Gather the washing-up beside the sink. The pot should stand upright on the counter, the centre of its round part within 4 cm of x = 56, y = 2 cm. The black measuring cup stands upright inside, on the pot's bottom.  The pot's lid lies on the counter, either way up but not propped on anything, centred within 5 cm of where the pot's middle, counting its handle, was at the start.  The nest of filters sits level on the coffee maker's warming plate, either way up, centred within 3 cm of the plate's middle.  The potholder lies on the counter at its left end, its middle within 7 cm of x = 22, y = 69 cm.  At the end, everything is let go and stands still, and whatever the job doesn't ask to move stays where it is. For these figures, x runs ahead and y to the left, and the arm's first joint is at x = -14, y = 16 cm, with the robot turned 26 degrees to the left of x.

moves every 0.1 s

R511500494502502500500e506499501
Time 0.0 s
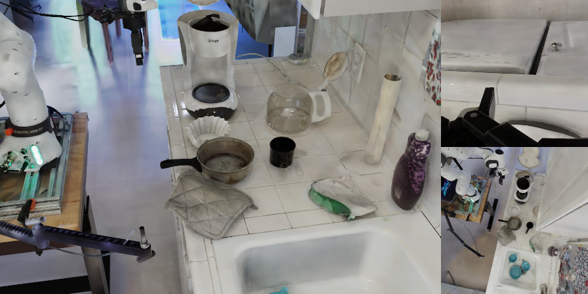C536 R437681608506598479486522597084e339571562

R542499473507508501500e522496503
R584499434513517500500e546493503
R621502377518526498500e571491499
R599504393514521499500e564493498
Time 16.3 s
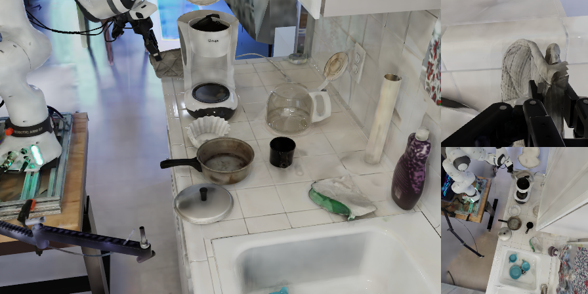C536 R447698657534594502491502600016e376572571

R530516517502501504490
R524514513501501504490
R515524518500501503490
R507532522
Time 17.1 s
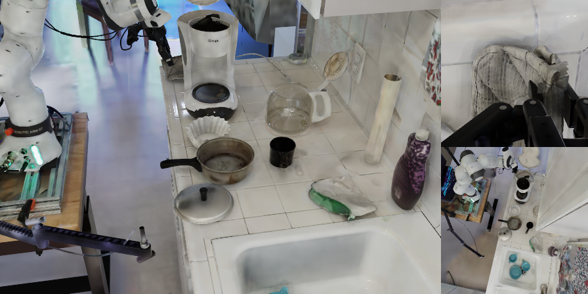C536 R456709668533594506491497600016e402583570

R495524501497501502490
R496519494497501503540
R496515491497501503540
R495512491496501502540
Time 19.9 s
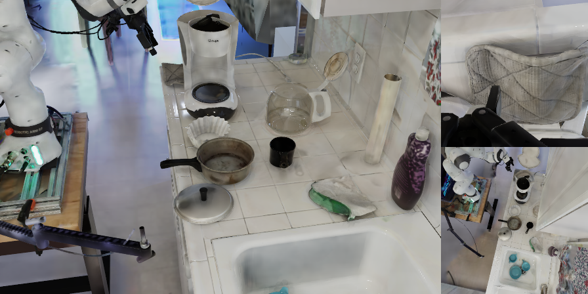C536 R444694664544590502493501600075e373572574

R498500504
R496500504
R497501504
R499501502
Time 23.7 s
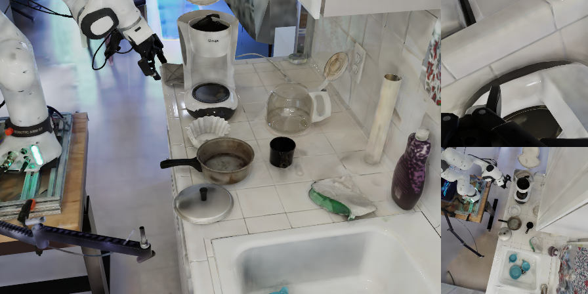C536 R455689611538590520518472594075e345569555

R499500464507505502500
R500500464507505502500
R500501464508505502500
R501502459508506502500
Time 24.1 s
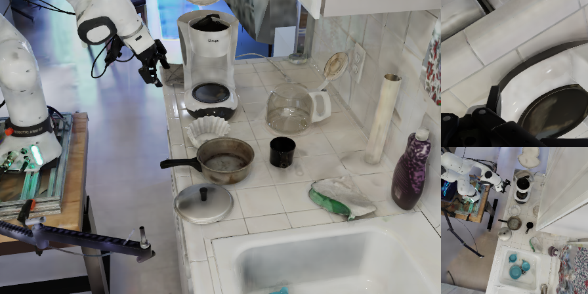C536 R458689597538590524524466591075e344570548

R499502467507505502500
R500502467507505502500
R500502466508505503500
R502503461509505504500
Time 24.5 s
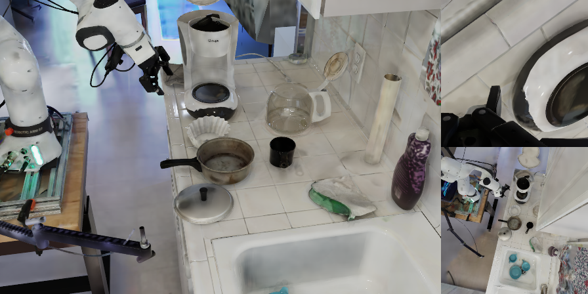C536 R461689585538588527530461587075e344571543

R500503470508504503500
R503502470509504503500
R506501470509504503500
R509501465510505504500e504503486
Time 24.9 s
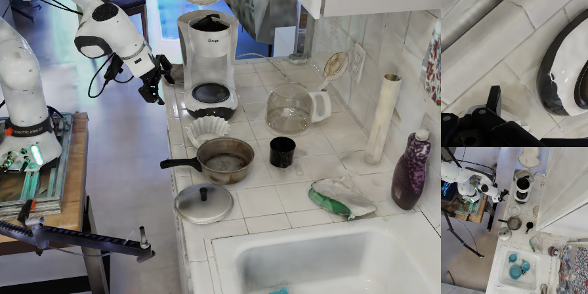C536 R463690573538587531535455582075e344572538

R508500472508504503500
R510501471508504503500
R512503468508505503500
R514505462508505504500
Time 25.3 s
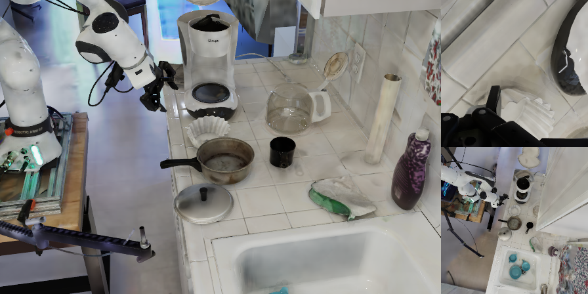C536 R466690563538585536540450577075e345573534

R512505469507504504500
R514506468506505504500
R516507466507505504500
R517508464507505504500
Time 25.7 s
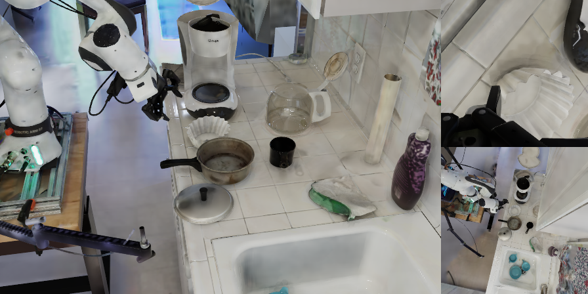C536 R470691552539583540544445571075e348573532

R514508470505504504500
R513507474504504504500
R512506479504503503500
R511506481504503503500
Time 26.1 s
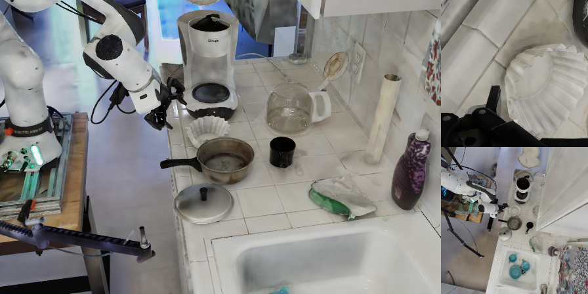C536 R473692544539582543548443566075e353573531

R510506482503503503500e521497508
R508505484502503503500e519497509
R506504489501502502500
R505505491
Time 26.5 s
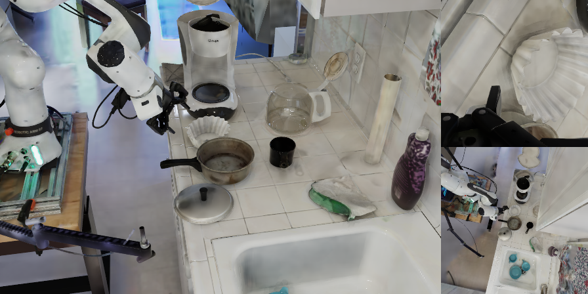C536 R475692540539581544550442564075e356573531

R504505492501501502500
R504504491502502502500
R505504490502502502500
R505503490502502502500
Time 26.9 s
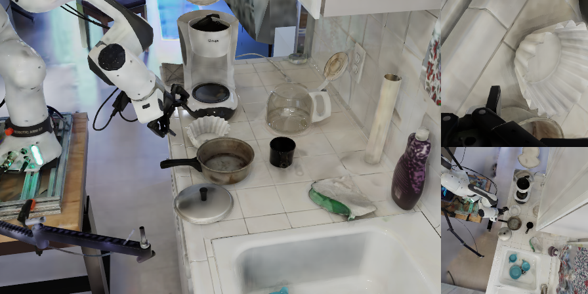C536 R476693538539581545551441563075e358572532

R504503493
R503503496
R502503498
R501503499
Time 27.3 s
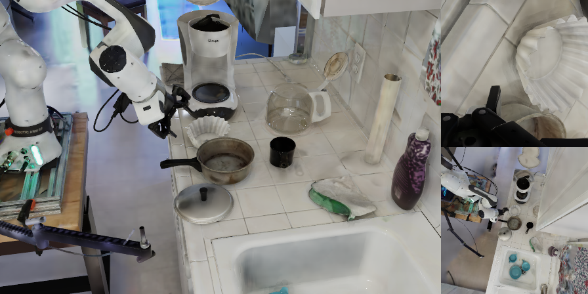C536 R476693537539581545551441562075e359572532

R501503499
R501502499
R501502499
hold
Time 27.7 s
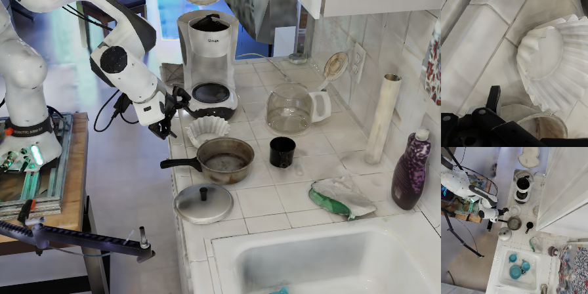C536 R477693536538581545552441562075e360572533

hold
hold
hold
hold
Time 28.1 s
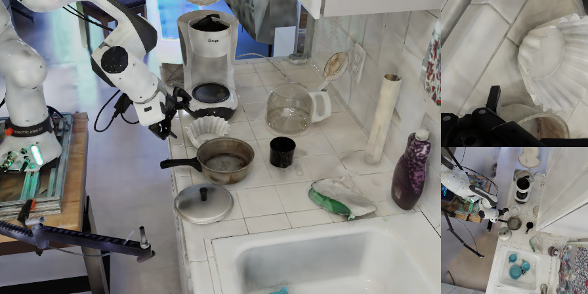C536 R477694536538581545553441562075e361572533

hold
R503507503500500500486
R506515505500500500486
R511527509500500500470
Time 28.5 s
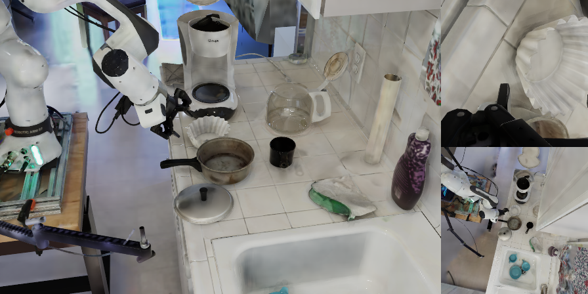C536 R478695538539580547552439560062e363572533

R512532509499500501480
R513530506496500501481
R511522502495499501490e529503508
R513521504495499500500e519510481
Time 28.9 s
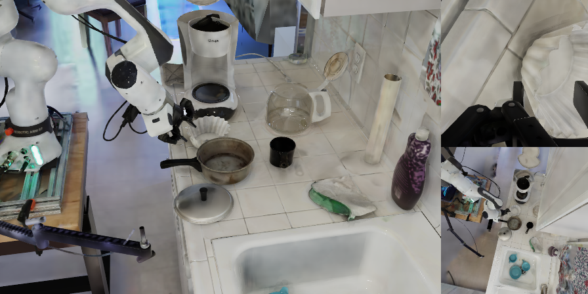C536 R481704541537580546552440561042e375573537

R514526506497500499500
R512528508
R511527511
R509519508503502500500
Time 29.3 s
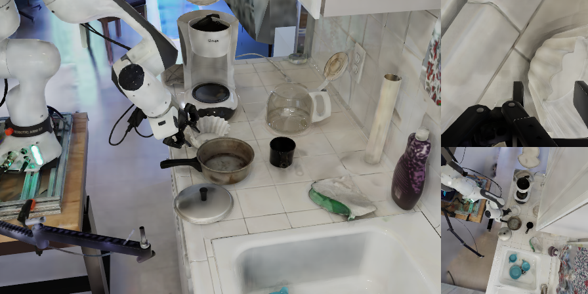C536 R483710543537582544551442564042e379575532

R508512504503502500500
R508506501502503500460
R507503499500503499460
R507502499500503499461
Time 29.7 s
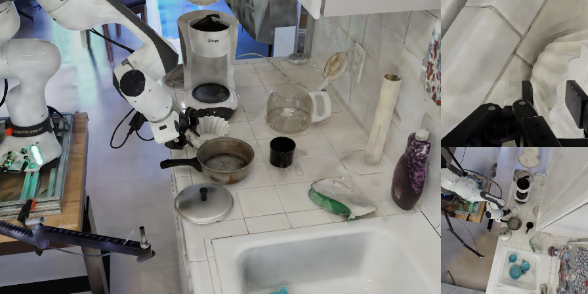C536 R483712544537581546551441562024e380577527

R506502499500502500471
R505501501500501500481
R504501501500501500490
R502500501
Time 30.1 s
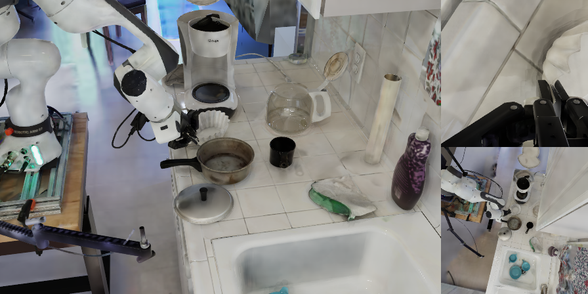C536 R485712544538581545552441562003e380579525

hold
hold
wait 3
R499500498
R499491498
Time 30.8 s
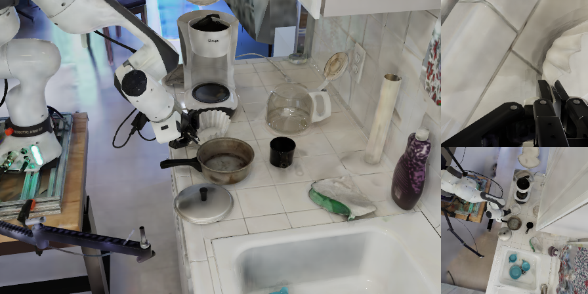C536 R485712544538581545552441561003e380578525

R499483498
R498468498
R496457498
R494458497e480476563
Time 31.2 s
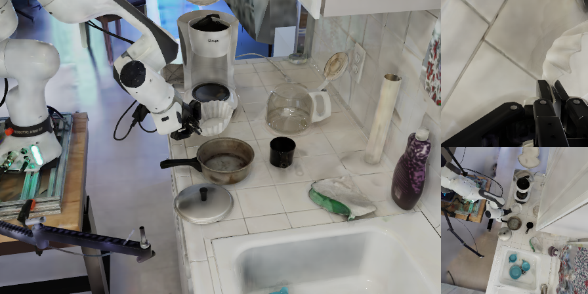C536 R487702545541579546551438560003e376575530

R491472496497499503497e485483548
R488481498498499504497
R488486500500499504497
R488486502502499503497
